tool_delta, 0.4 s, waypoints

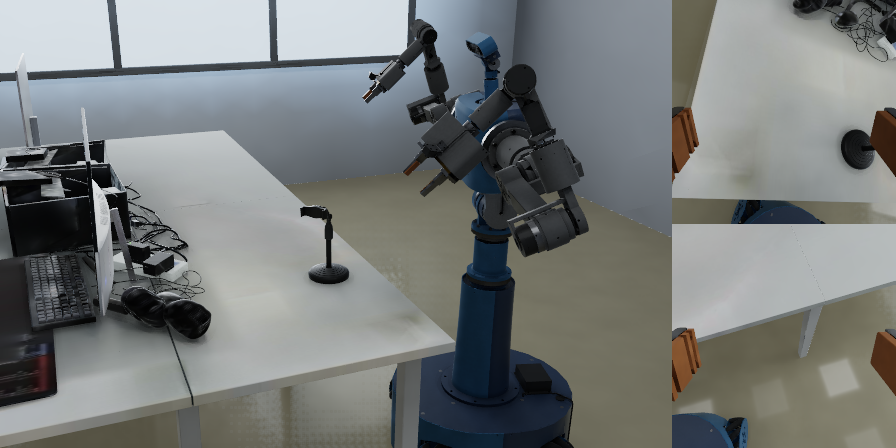R 108 438 2468, -71 70 -7, -6 3 100, 68. L 177 444 1493, -70 71 -3, -41 -37 83, 68. Base. Head 0 32. Camera 818, 0 34 94, 100 0 0

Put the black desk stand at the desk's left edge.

R500500500 L500500499500500500500 B520503487
